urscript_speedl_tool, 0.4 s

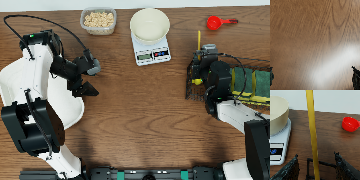R 215 768 417, -10 35 93, 99 -7 13, 40. L -172 729 295, 62 78 -10, 22 -29 -93, 82. Camera 915, -4 94 34, 100 4 0

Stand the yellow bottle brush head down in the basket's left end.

speedl(in_tool([0.001, 0.001, -0.137, -0.01, 0.01, -0.01]), a=5) # right
rq_move(143) # right
speedl(in_tool([0.000, 0.000, 0.000, 0.00, 0.00, 0.00]), a=5) # left
rq_move(27) # left
